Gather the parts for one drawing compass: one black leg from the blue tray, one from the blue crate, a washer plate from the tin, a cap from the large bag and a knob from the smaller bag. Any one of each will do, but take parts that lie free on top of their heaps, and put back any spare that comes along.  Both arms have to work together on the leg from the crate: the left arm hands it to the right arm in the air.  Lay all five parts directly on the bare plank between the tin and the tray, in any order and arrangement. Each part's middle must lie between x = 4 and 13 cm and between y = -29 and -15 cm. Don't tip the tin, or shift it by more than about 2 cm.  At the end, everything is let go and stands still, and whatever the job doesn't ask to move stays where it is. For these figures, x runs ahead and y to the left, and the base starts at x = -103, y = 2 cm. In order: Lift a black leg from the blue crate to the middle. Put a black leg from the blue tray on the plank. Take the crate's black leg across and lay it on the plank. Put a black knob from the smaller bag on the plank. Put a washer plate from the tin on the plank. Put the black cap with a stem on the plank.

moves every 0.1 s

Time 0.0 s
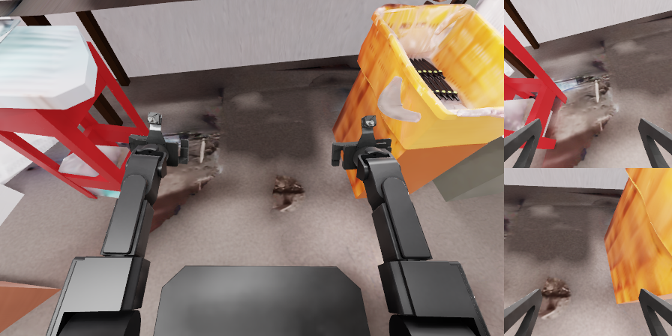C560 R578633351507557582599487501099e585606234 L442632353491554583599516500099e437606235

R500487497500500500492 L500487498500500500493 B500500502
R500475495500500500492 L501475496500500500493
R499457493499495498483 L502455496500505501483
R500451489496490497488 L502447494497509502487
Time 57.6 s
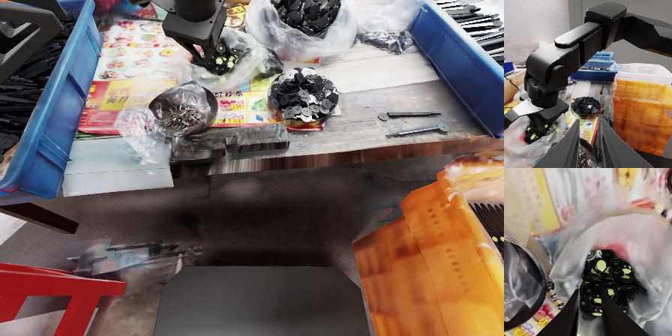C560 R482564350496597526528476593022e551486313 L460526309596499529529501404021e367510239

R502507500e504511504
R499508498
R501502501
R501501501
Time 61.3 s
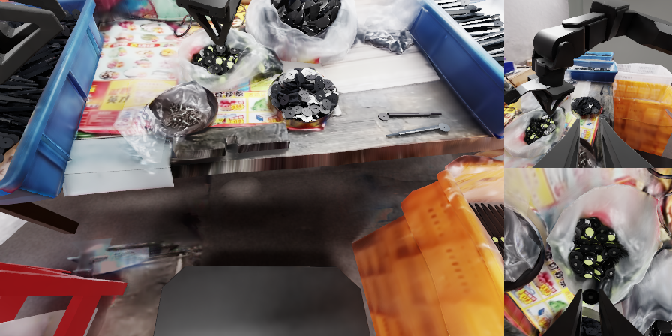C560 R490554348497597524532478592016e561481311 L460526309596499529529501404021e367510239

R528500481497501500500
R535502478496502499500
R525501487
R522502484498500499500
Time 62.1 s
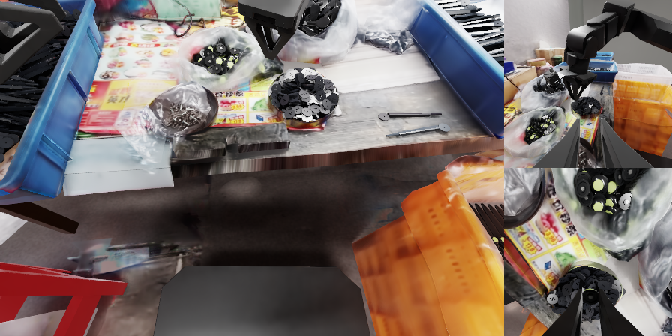C560 R510554336499598518538484591016e581477305 L460526309596499529529501404021e367510239

R528504482497502499500
R537505479496502499500
R527503487498502499500
R524504485498502499500
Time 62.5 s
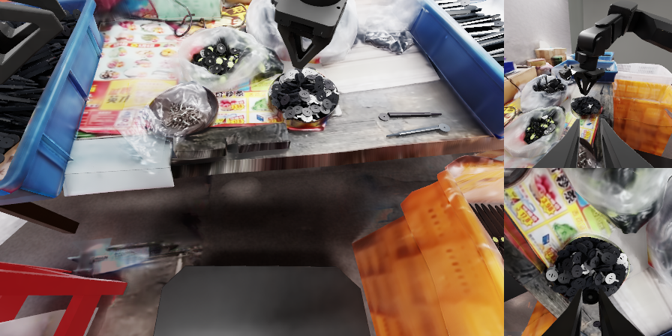C560 R520554331500599515542487590016e590476301 L460526309596499529529501404021e367510239

R529504481497502499500
R538504479496503499500
R527503486497502499500
R523504485497501499500
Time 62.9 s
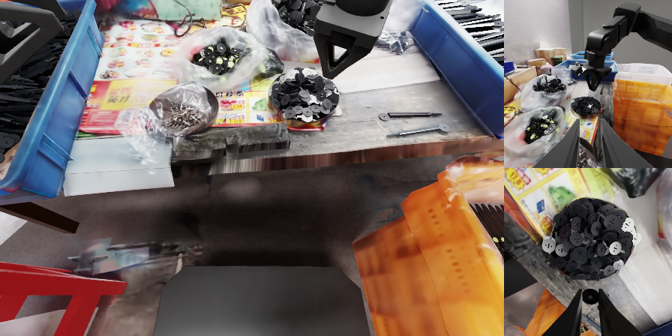C560 R531555327500599512545489589016e599476297 L460526309596499529529501404021e367510239

R528505482497502499500
R537506479496504499500
R526505485497502499500
R520512486497501499500
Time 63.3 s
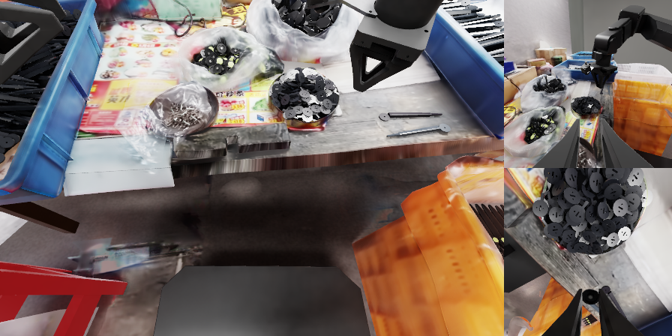C560 R542556321501600508549493587016e609477291 L460526309596499529529501404021e367510239

R520518486498501499500
R523522485497502499500e522519494
R516517488497502500500e517518497
R505521490496500501500
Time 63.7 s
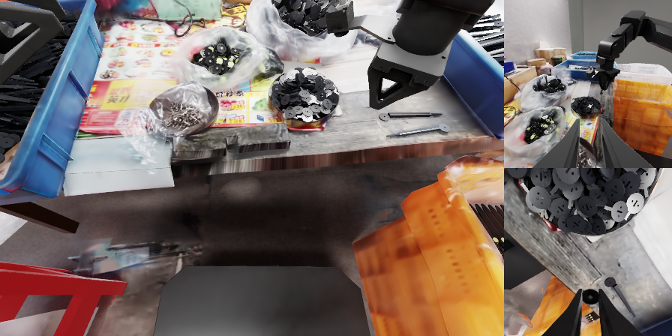C560 R548561317503600506551494586016e614481288 L460526309596499529529501404021e367510239

R500519494
R500521494
R501519494
R501517493e503518507
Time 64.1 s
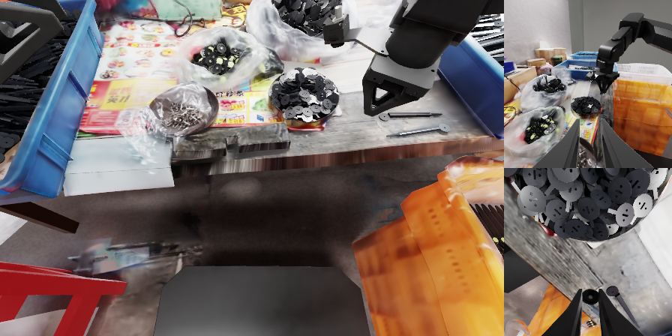C560 R548565318501600506551494586016e614484290 L460526309596499529529501404021e367510239

R501514493e504517506
R498513492
R501511495
R501513495
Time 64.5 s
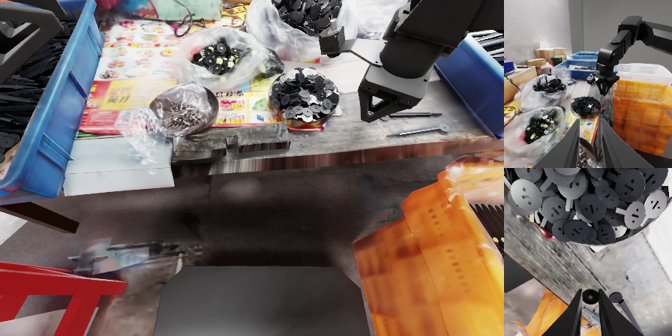C560 R548568317502600506550494586016e614487291 L460526309596499529529501404021e367510239

R501514494
R501511494498500499516
R501508495499499499516
R500508494498499500509e502509502
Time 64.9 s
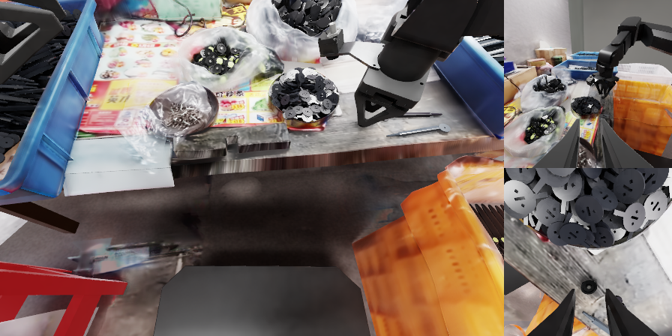C560 R548569318502600507551493586030e614488292 L460526309596499529529501404021e367510239

R501508493e503509502
R500508493
R501505496
R500504496
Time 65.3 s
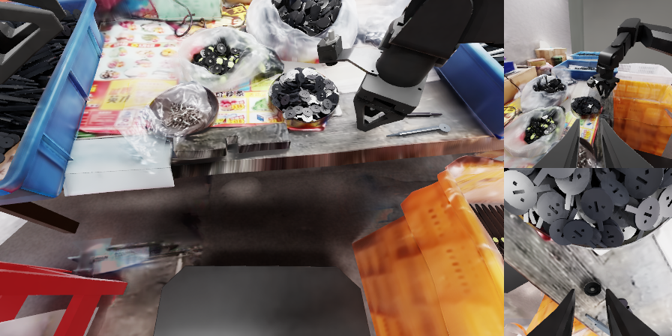C560 R548571317502600505551495586031e615490292 L460526309596499529529501404021e367510239

R501503497
R500501498
hold
hold
R500489500500501500500
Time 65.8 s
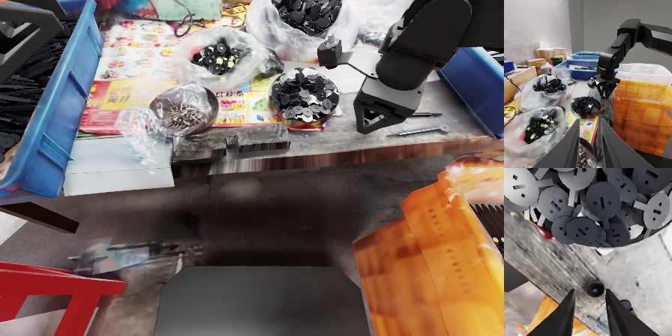C560 R548571316502600504551495586031e615490292 L460526309596499529529501404021e367510239

R500479500500503501500
R494468509501508504500
R489459518503513506500
R482465528503514506500
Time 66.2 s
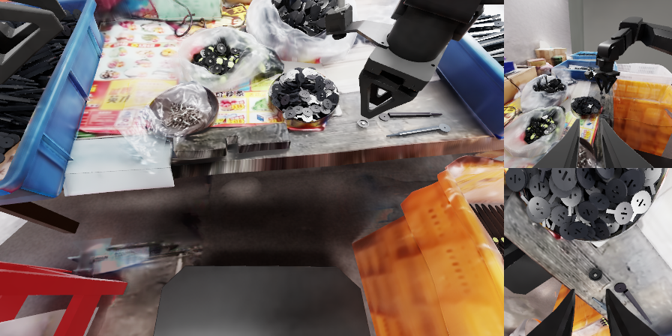C560 R546562318497600502562500579031e616487290 L460526309596499529529501404021e367510239

R479474533502513506500
R480482528502510504500
R479487528502510504500e479488511
R478491527500511505500e478491512
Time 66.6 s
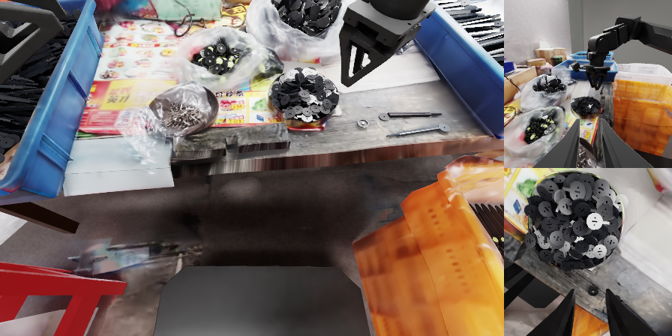C560 R538557327490599503573506568031e611485294 L460526309596499529529501404021e367510239

R480489529502510503500
R485494524502508503500
R486499518501506502500
R488503513499505502500
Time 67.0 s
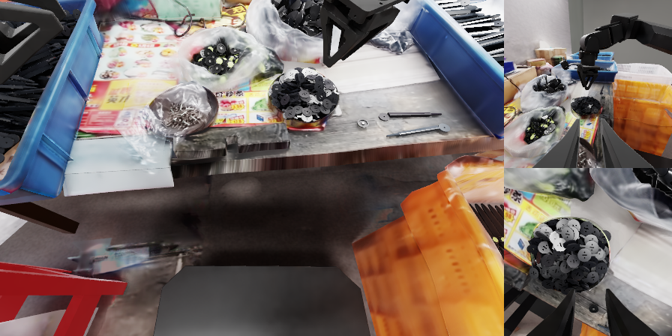C560 R533556335487599506580507560031e605485298 L460526309596499529529501404021e367510239

R488504510499503502500
R492501509
R493503506
R494505504e496509506
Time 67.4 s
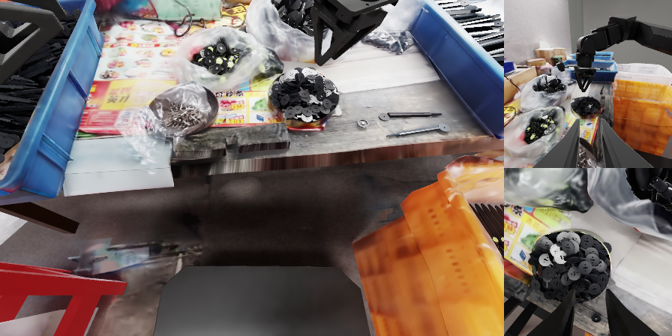C560 R532557338486599506581508558031e603486299 L460526309596499529529501404021e367510239

R495507503e497511507
R495508503
R496505504
R496501503
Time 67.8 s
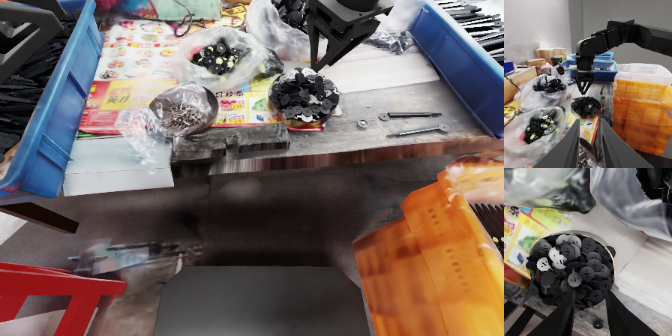C560 R531560338486599505581509558031e603489301 L460526309596499529529501404021e367510239

R497500503
R497500502
R497500502
R497500502
R498500502
hold
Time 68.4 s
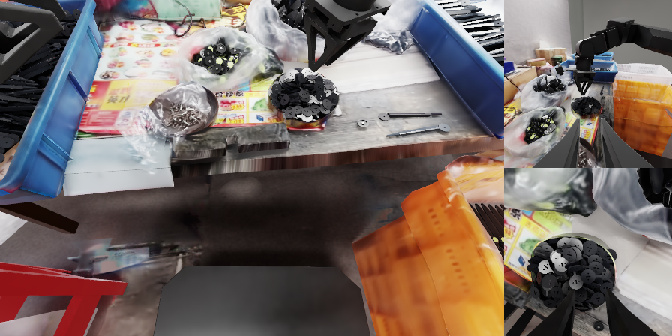C560 R530560338486599505581509558031e602489302 L460526309596499529529501404021e367510239

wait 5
R499502501
R499505502500501500500
R499505501
R500505500
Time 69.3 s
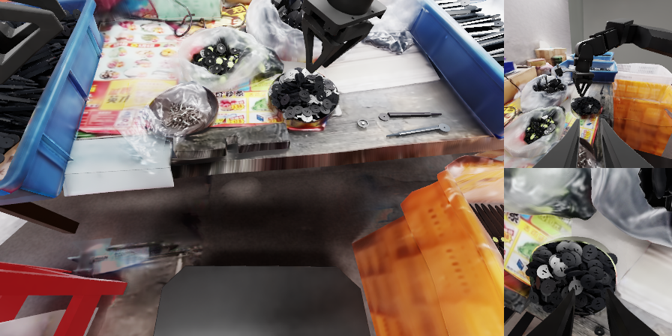C560 R529561339485599505581509558031e602490302 L460526309596499529529501404021e367510239

R499505501
R499505501
R500506500
R500507500
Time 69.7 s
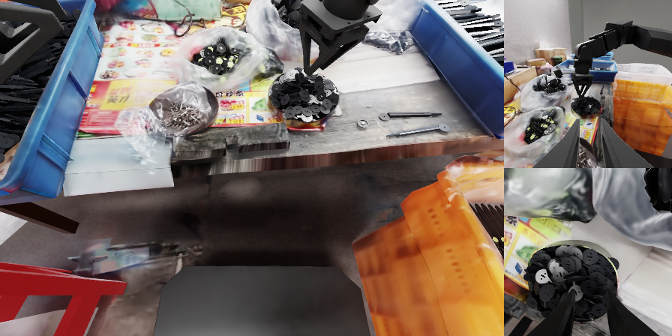C560 R529563339485599506581509558031e601492303 L460526309596499529529501404021e367510239

R501506500
R500507500
R500507501
R501505499
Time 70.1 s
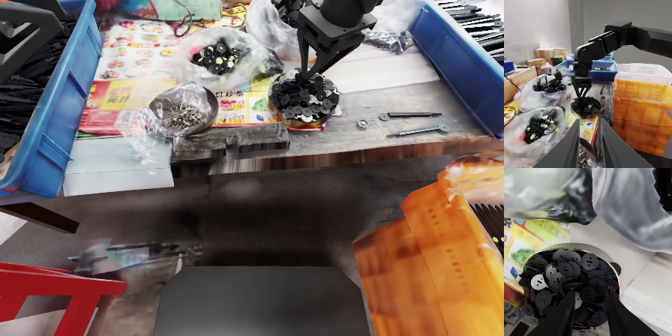C560 R528566339485599506581509558031e601493304 L460526309596499529529501404021e367510239

R501503499
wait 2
R502501499
R502501499
R502501499499500500495
R502501499499500500495
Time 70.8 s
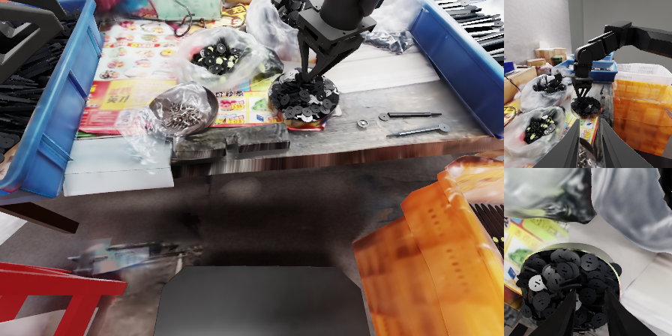C560 R528566339485599505581509558028e601493304 L460526309596499529529501404021e367510239

R502501500499501500495
R502500500499501500495
R502500500500500500495
R501500500500500500495
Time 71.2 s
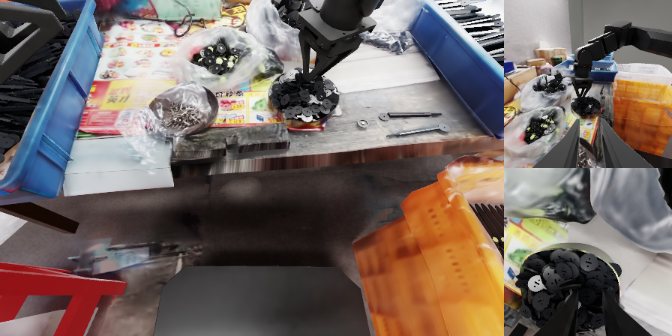C560 R529566339485599505581509557024e601493304 L460526309596499529529501404021e367510239

R501500499499500500495
R500500499500500500495
R501495500500500500508
R501490499
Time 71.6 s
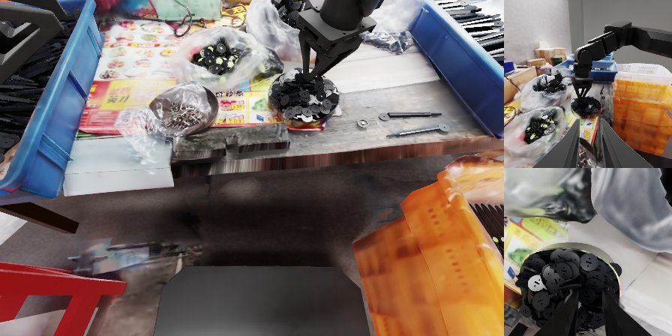C560 R529566339485599505581509558024e601493304 L460526309596499529529501404021e367510239

R501490501
R500491502
R501491502
R501491502
R501491502
R501491502
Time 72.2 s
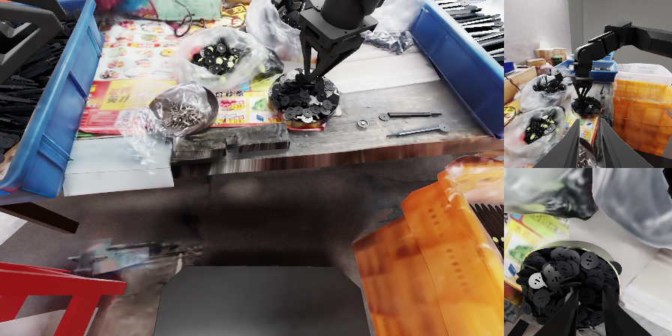C560 R529566339486599504581509558024e601493304 L460526309596499529529501404021e367510239

R500493503
R500496501
hold
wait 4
R505492499500501500500
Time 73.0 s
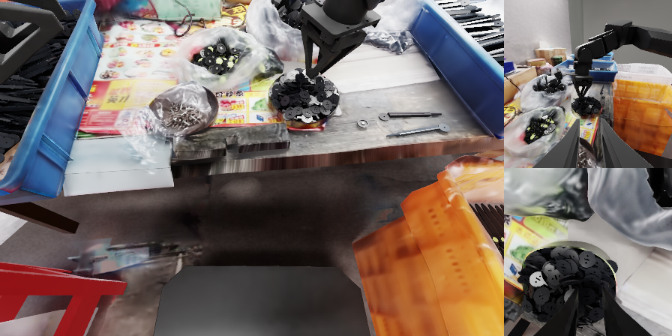C560 R530564339486599504581509557024e602492303 L460526309596499529529501404021e367510239

R510484498
R522484495501507499500
R529490490502512498500
R520497489501506499500
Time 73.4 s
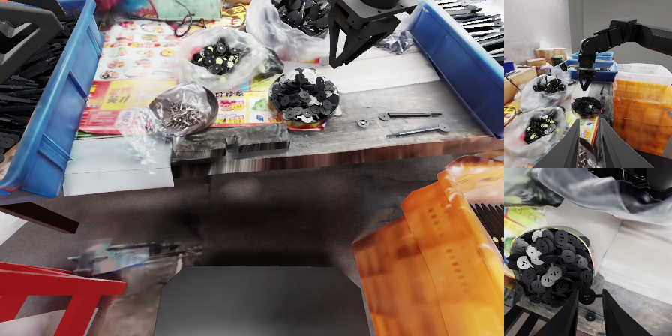C560 R538559338488599507588507548024e607489298 L460526309596499529529501404021e367510239

R519500488500505499500
R527502488500510498500
R529502487500510498500e522507485
R529504487501510498500e522509485
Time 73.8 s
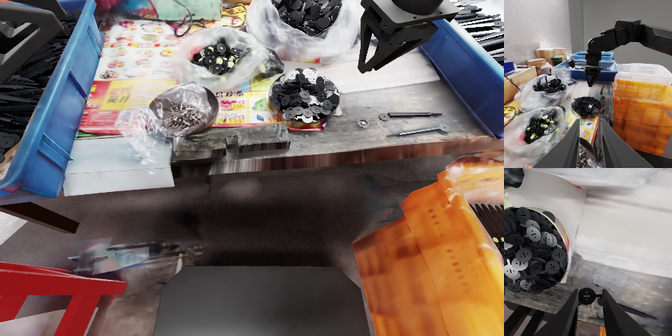C560 R550558334492599510594504533024e615489291 L460526309596499529529501404021e367510239

R528507486501510498500
R525510485499508498500
R524513488500509498500
R522517489500509498500
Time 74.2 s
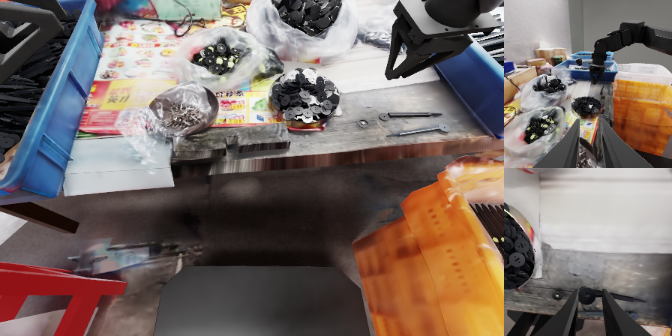C560 R560560331496599514598502518024e622491286 L460526309596499529529501404021e367510239

R520518488499507498500
R512516490498504499500
R505518493498502499500
R502519495
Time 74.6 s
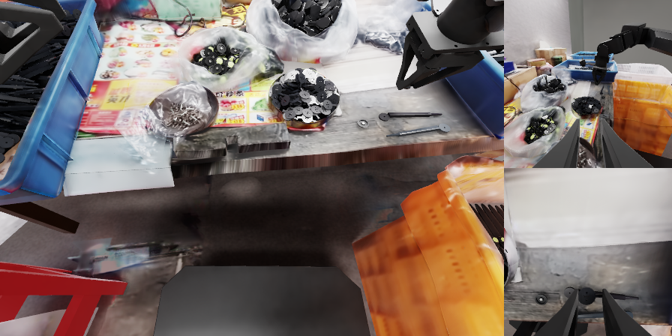C560 R565564329498599515599501511024e625493284 L460526309596499529529501404021e367510239

R501521494497500499500
R501518495498501499500e501515505
R502516496e502515504
R499512494
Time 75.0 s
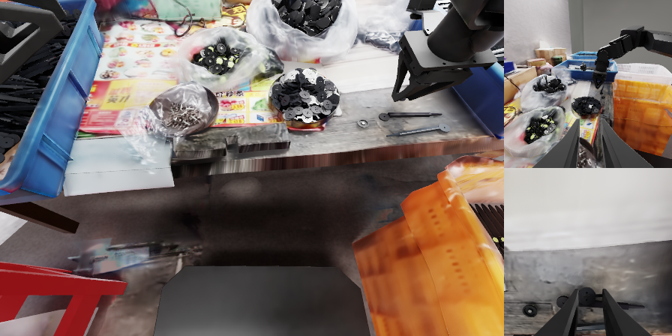C560 R566569328499599513600500510024e625497285 L460526309596499529529501404021e367510239

R499509496
R498511497
R498514496
R499512496
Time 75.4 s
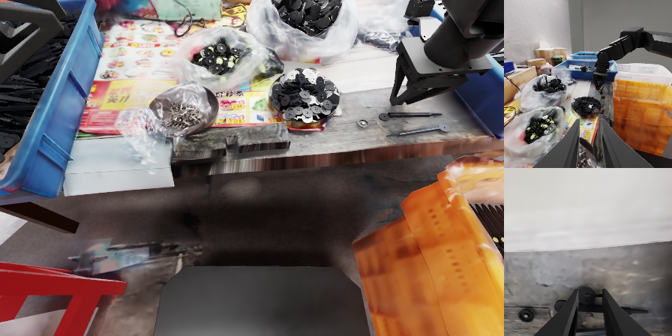C560 R566571328499599513600500509024e625498285 L460526309596499529529501404021e367510239

R499508497499499500514
R499507497499500500511
R499507497499500500506
R498506497
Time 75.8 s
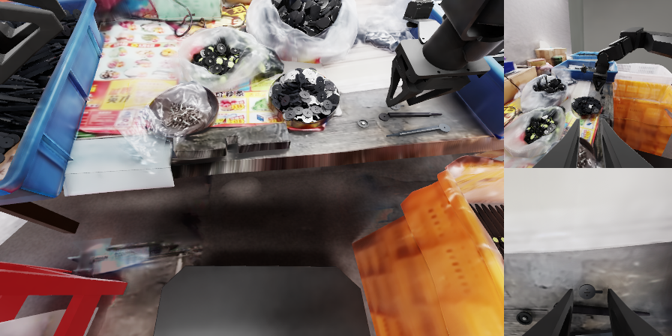C560 R566572328499599513600500509035e625499285 L460526309596499529529501404021e367510239

R498505497
R499504498
R499502499
hold
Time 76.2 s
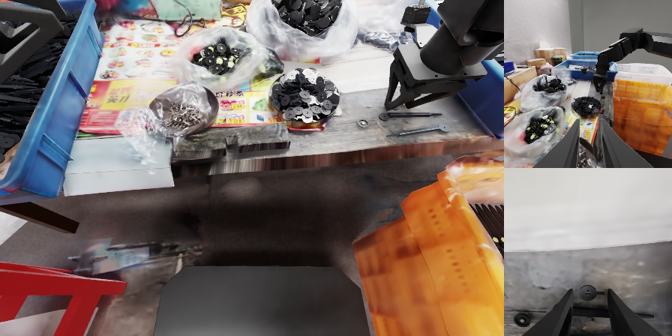C560 R566573327499599513600500510035e625499285 L460526309596499529529501404021e367510239

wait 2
R500488500
R500477500
R499459503503503500500
R500447506507506500500
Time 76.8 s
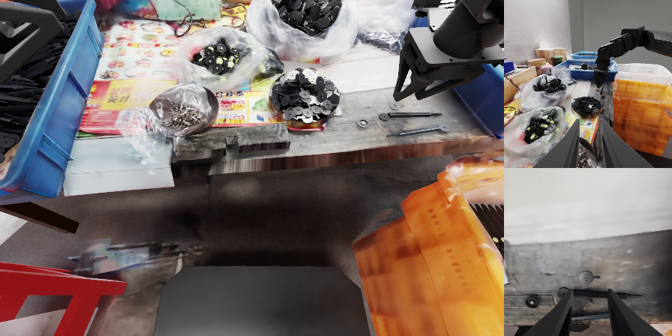C560 R566567327500599511600499507035e625496284 L460526309596499529529501404021e367510239

R487449517508506501500
R476454526508507501500
R470468532506506501495
R472477533506505501495
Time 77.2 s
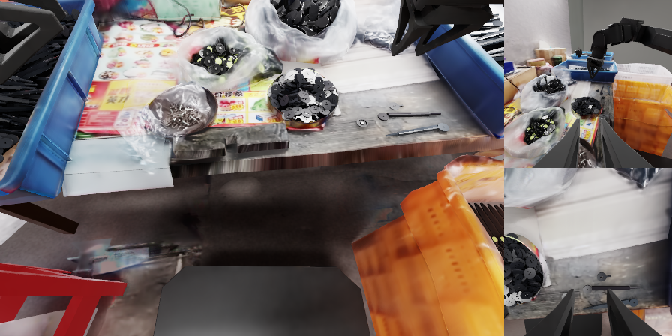C560 R558551335501598521600500497031e618489289 L460526309596499529529501404021e367510239

R476485532505507501495
R484491520503505501495
R483495519502504501495
R481497524502506501495
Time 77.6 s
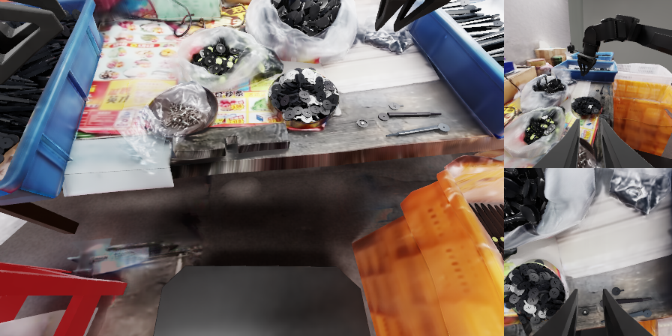C560 R552547344502596527600501490024e610488295 L460526309596499529529501404021e367510239

R473495530503506501495
R480496520502503501495
R484496519501504501495
R482495525503507501495
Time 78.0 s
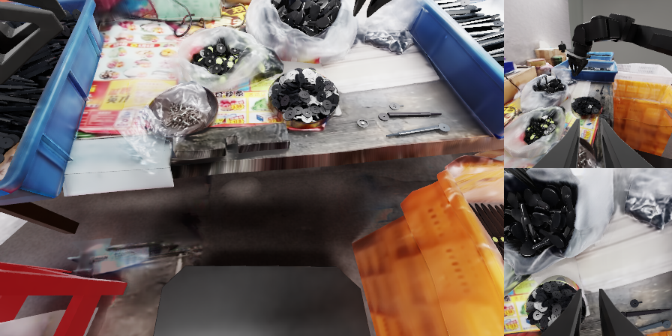C560 R544546353503595530599502484016e602489302 L460526309596499529529501404021e367510239

R473494531504507500500
R480496519502503500500
R485496521502505501500
R484497526503507501500
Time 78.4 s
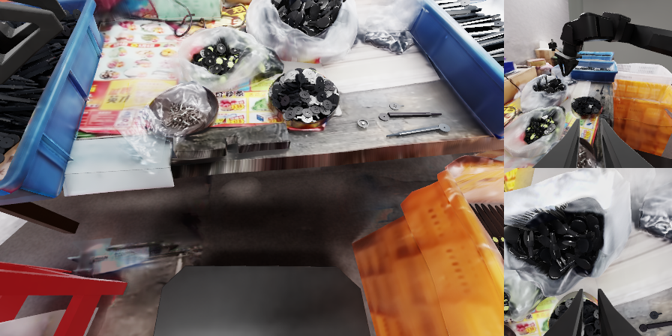C560 R537545360504594533598503480015e593489306 L460526309596499529529501404021e367510239

R477498528503506501500
R482499517502503501500
R491500516501503500500
R494503516
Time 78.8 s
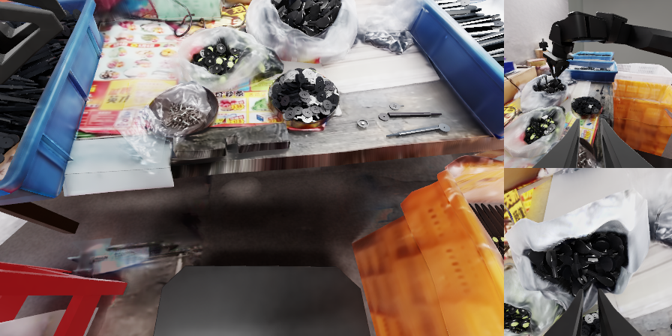C560 R530544369505593536597505475015e584491310 L460526309596499529529501404021e367510239

R491504516
R491506512
R496505510
R499504508
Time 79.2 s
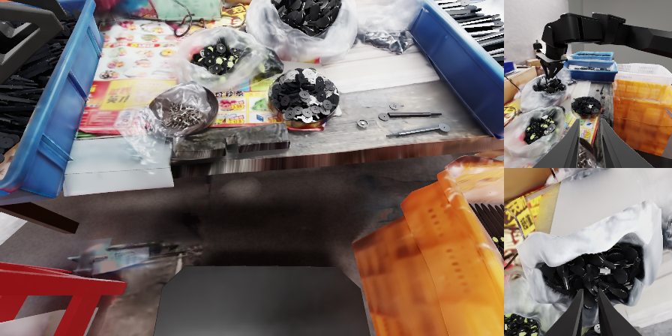C560 R527545373504593536597505475015e579491312 L460526309596499529529501404021e367510239

R500506506
R499508505
R499509505
R499507505
